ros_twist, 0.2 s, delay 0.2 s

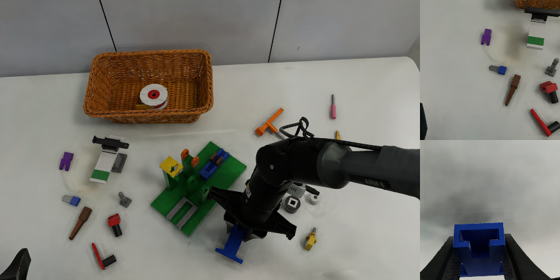R 178 -57 48, -15 24 -96, -49 -86 -14, 28. L 110 302 236, 83 -1 -55, -2 -100 -2, 100. Camera -1 15 684, 52 -4 -85, -9 -100 0

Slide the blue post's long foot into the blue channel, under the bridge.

right_twist: {linear: {x: 0.104, y: -0.021, z: 0.060}, angular: {x: -0.03, y: -0.61, z: 0.40}}
right_gripper: {position: 0.000}
left_twist: {linear: {x: 0.000, y: 0.000, z: 0.000}, angular: {x: 0.00, y: 0.00, z: 0.00}}
left_gripper: {position: 0.100}
